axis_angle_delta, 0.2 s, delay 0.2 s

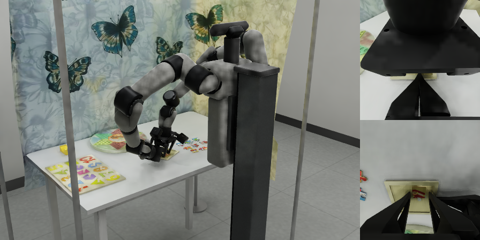R 289 86 14, 1 -1 -100, -36 93 -2, 40. L 282 126 16, 31 -79 -53, -94 -35 -3, 0. Camera -1113 1165 818, 72 -60 -34, -64 -77 0

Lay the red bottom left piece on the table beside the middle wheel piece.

right position: -0.4 0.0 -0.2; rotation: 0.46 -0.29 0.84 0.5; gripper: 2.2
left position: -1.1 0.7 -1.6; rotation: 0.73 0.68 -0.04 3.0
